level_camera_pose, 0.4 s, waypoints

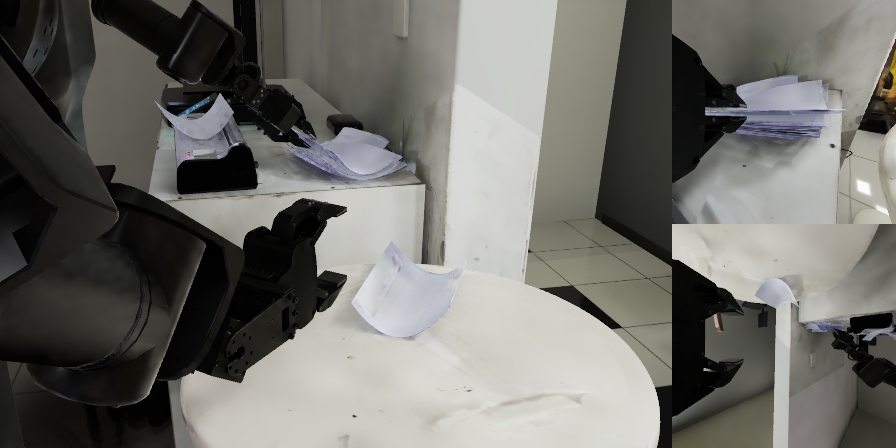R -2 250 617, 51 0 86, 0 -100 -1, 70. L -60 289 1272, 59 63 50, -60 76 -25, 13. Camera 462, 0 35 94, 100 0 0
R499563404551500586500400499070 L485572568559563550440576475013

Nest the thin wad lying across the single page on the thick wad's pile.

R499563404551500586500400499071 L483569566559563550440576475016
